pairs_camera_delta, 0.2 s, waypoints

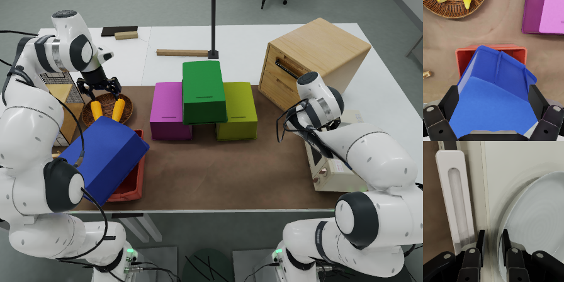R 490 -29 1059, 48 54 69, 87 -20 -45, 23. L -423 -165 987, -1 58 81, 100 -4 3, 87. Camera 1078, 0 -56 -83

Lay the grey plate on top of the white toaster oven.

R: position x=+3 y=-3 z=-6 rotation rx=+0.3 ry=+0.5 rz=+0.0 grip=-1 | L: grip=+1
